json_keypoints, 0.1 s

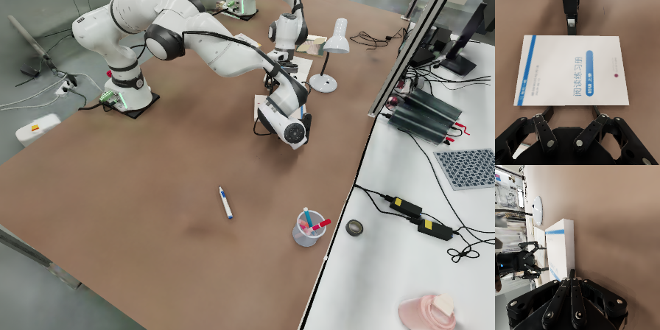R 629 -312 15, -32 69 -64, 28 -58 -77, 0. L 545 -142 2, 16 -35 -92, -90 -43 1, 88. Camera 861 -1163 862, -24 54 -80, 88 47 6
{"right": {"points": [667.6, -395.2, 92.4, 626.0, -306.1, 23.0, 631.6, -317.8, 7.5]}, "left": {"points": [526.0, -99.9, 113.0, 496.1, -165.2, 2.7, 593.6, -119.0, 1.7]}}

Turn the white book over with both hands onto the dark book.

{"right": {"points": [660.5, -387.2, 104.5, 618.2, -298.4, 35.0, 623.7, -310.2, 19.5]}, "left": {"points": [527.7, -104.4, 114.8, 499.1, -172.0, 5.6, 596.9, -125.5, 4.8]}}
